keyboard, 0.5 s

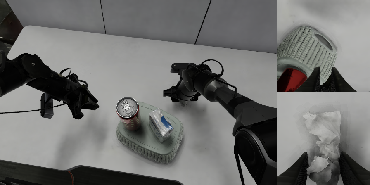R 154 674 354, 0 97 24, 100 -1 5, 38. L -136 564 273, 54 84 3, -28 15 95, 13. Camera 710, 0 87 48, 100 0 0

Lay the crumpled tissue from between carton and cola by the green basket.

R> x6 L> x1
